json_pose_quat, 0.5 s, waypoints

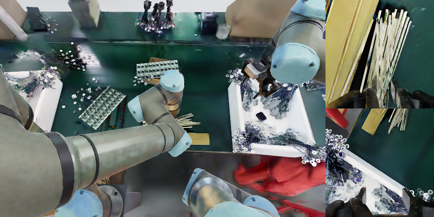R 412 -302 232, 0 -1 -100, 87 50 0, 64. L 370 -9 23, 0 0 -100, 95 32 0, 26. Camera 63 2 761, 44 3 -90, 3 -100 -2
{"right": {"position": [0.412, -0.302, 0.232], "rotation": [0.003, 0.500, 0.866, -0.001], "gripper": 0.064}, "left": {"position": [0.370, -0.009, 0.023], "rotation": [0.001, -0.585, -0.811, 0.001], "gripper": 0.026}}

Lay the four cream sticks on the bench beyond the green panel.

{"right": {"position": [0.412, -0.301, 0.232], "rotation": [0.002, 0.500, 0.866, -0.001], "gripper": 0.065}, "left": {"position": [0.369, -0.005, 0.023], "gripper": 0.000}}
